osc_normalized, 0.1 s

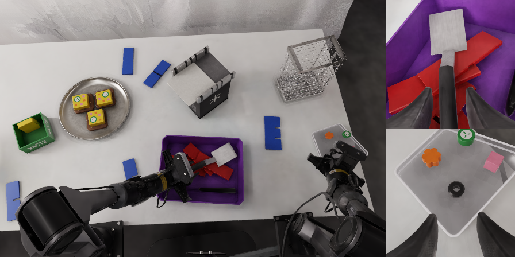R 210 -434 61, 56 -37 -74, -53 -85 1, 37. L 200 15 71, 39 -65 -65, -91 -37 -17, 32. Camera -2 0 906, 38 1 -93, -4 -100 -2

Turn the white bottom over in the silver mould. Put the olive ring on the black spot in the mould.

[0.001, 0.006, -0.003, -0.006, 0.001, 0.005, 0.26, 0.001, 0.007, 0.071, 0.000, 0.000, 0.000, 0.35]
